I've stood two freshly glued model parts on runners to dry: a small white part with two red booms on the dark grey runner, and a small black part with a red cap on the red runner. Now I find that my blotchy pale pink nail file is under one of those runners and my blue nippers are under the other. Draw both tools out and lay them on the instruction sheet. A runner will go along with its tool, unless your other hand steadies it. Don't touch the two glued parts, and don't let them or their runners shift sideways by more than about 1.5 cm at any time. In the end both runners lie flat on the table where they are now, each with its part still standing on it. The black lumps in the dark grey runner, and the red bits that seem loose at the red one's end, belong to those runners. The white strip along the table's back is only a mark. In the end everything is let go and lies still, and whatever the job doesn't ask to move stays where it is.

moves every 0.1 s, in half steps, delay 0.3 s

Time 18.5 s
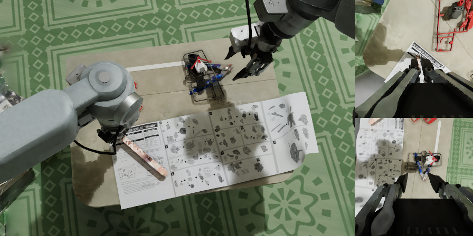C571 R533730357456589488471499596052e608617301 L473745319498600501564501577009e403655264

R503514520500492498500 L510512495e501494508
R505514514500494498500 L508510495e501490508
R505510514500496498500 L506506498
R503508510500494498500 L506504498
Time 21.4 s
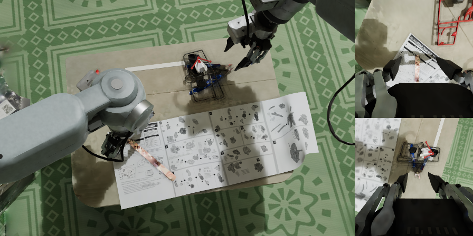C571 R534736365461591483458499591052e595624306 L477748317498600502564500577085e405655266

hold
L510476507506504504500
L521454513510508507500
L540444525516516507500
L544448531521518509500
L550466531525520512500e535464552
L554482532525524514500e544460559
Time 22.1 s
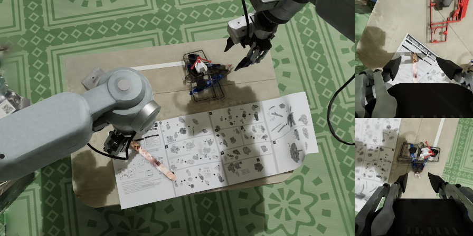C571 R534736365461591483458499591052e595624306 L479742319495600506567499574085e407653269

L552490533527526516500
L552490533527524516500
L554492532527522516500
L554490534527522516500e563468550
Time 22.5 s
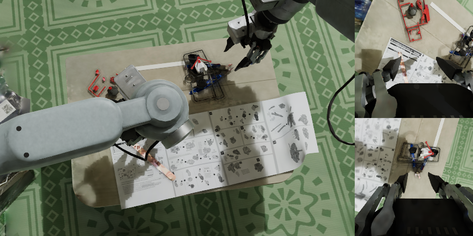C571 R534736365461591483458499591052e595624306 L490736326489596526578493562085e414647279

L550492533525522516500e565464546
L547488541529522516500
L552496539525520514500
L550502535519516511500
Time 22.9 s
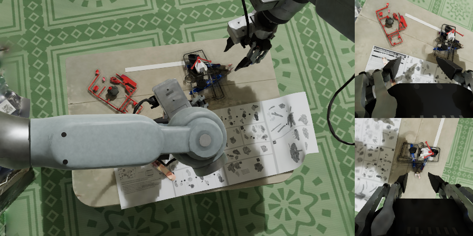C571 R534736365461591483458499591052e595624306 L501734333485588546588491546085e426644287

L532500530514510507500
L524504526506504504500
L525506524
L527506520
